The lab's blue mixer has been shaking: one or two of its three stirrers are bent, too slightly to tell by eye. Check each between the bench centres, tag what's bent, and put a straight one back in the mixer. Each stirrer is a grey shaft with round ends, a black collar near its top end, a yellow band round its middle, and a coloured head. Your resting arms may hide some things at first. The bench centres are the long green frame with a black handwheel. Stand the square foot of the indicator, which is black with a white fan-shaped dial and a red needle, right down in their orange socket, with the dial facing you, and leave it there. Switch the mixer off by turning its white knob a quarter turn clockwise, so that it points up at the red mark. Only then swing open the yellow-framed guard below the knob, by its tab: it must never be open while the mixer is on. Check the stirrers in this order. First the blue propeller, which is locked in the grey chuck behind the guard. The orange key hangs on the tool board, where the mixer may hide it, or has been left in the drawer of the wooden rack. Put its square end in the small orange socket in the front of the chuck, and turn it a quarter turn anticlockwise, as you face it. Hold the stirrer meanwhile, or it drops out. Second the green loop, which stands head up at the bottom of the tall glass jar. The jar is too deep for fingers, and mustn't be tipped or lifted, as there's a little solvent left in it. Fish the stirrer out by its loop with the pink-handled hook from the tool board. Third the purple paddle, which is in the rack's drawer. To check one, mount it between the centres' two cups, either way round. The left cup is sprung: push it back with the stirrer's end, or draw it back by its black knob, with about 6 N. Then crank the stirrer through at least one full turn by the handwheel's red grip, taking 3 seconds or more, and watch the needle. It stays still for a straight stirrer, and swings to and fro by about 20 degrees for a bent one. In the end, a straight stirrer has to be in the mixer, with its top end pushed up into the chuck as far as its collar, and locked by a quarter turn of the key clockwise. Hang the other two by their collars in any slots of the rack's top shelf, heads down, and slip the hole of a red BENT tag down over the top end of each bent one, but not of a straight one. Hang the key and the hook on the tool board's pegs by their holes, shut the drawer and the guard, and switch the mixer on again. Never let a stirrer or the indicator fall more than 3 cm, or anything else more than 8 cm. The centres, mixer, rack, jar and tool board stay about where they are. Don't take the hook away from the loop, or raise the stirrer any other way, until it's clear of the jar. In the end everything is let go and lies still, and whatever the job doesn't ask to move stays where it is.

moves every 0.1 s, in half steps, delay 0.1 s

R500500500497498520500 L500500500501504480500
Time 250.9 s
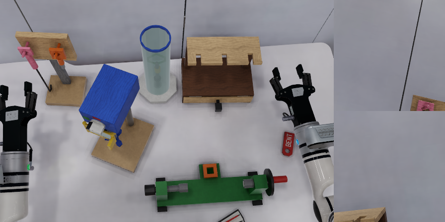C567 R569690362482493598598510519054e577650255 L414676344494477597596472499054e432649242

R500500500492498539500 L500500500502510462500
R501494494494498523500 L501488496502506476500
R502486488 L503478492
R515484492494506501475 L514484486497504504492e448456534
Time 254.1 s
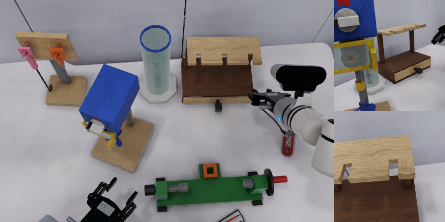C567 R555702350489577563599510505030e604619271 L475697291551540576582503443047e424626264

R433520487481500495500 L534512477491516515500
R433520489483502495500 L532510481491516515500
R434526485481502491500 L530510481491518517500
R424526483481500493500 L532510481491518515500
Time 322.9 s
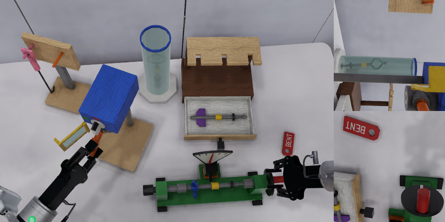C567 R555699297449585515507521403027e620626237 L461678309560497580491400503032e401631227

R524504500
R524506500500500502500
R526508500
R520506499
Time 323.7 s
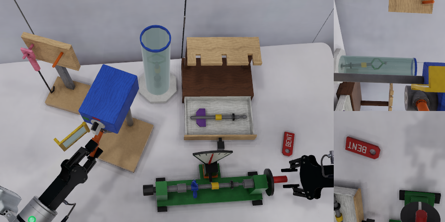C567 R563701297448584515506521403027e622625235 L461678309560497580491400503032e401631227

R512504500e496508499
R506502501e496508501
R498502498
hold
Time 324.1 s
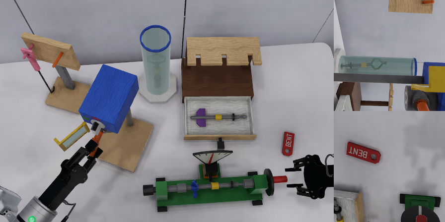C567 R565701297449584515506521402027e621625234 L461678309560497580491400503032e401631227

hold
R492516499
R484528501
R479530505
R478528511
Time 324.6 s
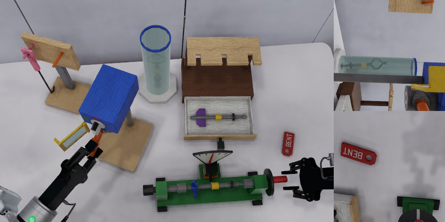C567 R564705297449585515506521402027e620627234 L461678309560497580491400503032e401631227

R487516506500500500482
R493504505500500500482
R497500504500500500489
R498500502500500500494
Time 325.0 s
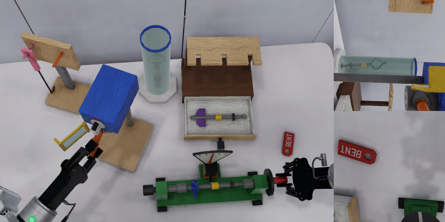C567 R562708298449585515506521402016e619629236 L461678309560497580491400503032e401631227

R498500502500500500494
R498500502500500500494
R498500510500500500504
R497502516
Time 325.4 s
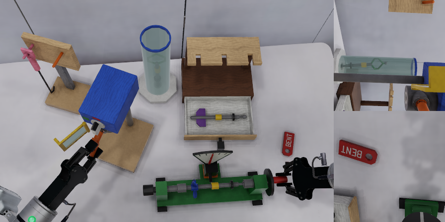C567 R562708298449585515506521402016e618629236 L461678309560497580491400503032e401631227

R497506518
R497508518
R497512516
R498514514
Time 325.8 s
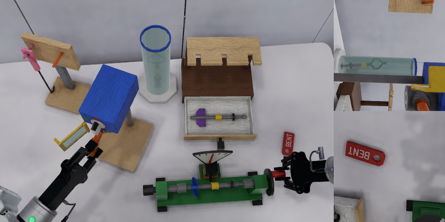C567 R561709302449585515506521402016e617630239 L461678309560497580491400503032e401631227

R498516510
R499518508
R497520504
R498520502
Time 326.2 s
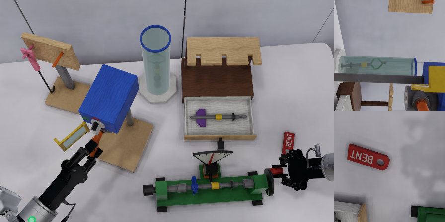C567 R561713304449585515506521402016e615632241 L461678309560497580491400503032e401631227

R498520498
R499518494
R499516492
R500516488
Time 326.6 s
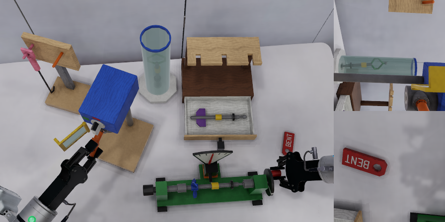C567 R561716303449585515506521402016e614634241 L461678309560497580491400503032e401631227

R500514486
R499512484
R501508482
R501506480
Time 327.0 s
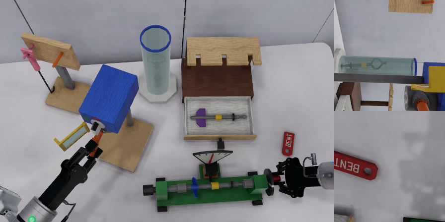C567 R561719301449585515506520402016e614635239 L461678309560497580491400503032e401631227

R500504486
R500500488
R500500486
R501500484
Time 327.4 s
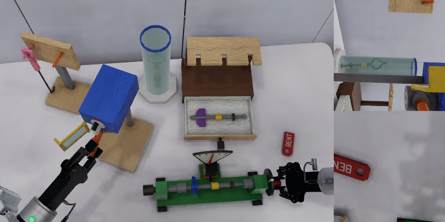C567 R562720298449585515506521402016e614635236 L461678309560497580491400503032e401631227

R501496484
R501494484
R500494486e498504486
R500496490e495506491
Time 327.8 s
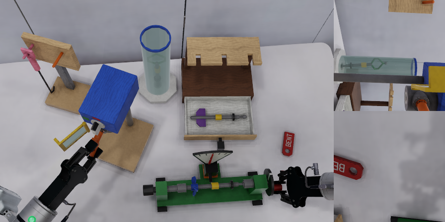C567 R562719295449585515506521402016e615635234 L461678309560497580491400503032e401631227

R499498496
hold
hold
hold
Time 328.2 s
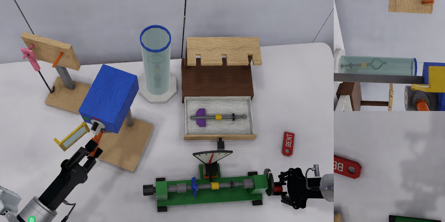C567 R562719295449585515506521402016e615635233 L461678309560497580491400503032e401631227

hold
hold
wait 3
R499494492
R500488486
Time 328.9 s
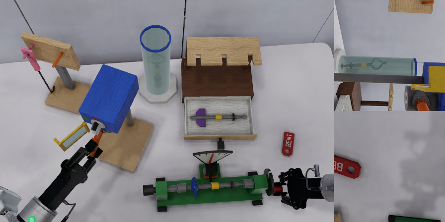C567 R562718294449585515506521402016e615635232 L461678309560497580491400503032e401631227

R500484488
R500482490
R499480494
R499478496
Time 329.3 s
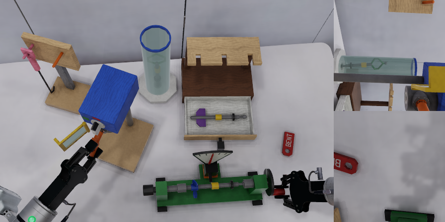C567 R562715292449585515506521402016e616634230 L461678309560497580491400503032e401631227

R498478500
R500480502
R499480506
R499482508
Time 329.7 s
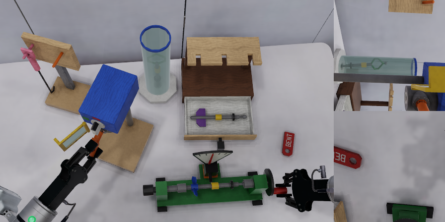C567 R562711293449585515505521402016e618632230 L461678309560497580491400503032e401631227

R498484512
R498486514
R497488518
R497490520
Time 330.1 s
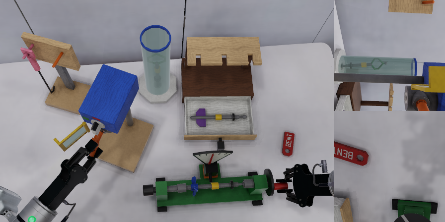C567 R562709295449585515505520402016e618631233 L461678309560497580491400503032e401631227

R496494524
R496496526
R496500526
R496504524
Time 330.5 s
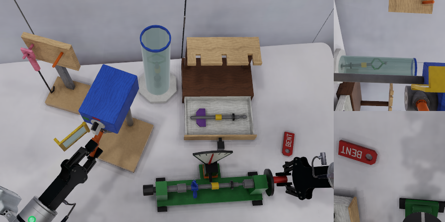C567 R562708299449585515506520402016e618631236 L461678309560497580491400503032e401631227

R496510522
R497512520
R497514516
R498518512
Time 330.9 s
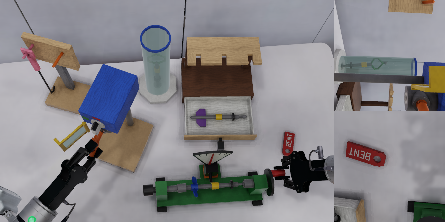C567 R561710302449585515506520402016e616632239 L461678309560497580491400503032e401631227

R497512508
R497504504
R498500502500498500514
R498500502500498502512
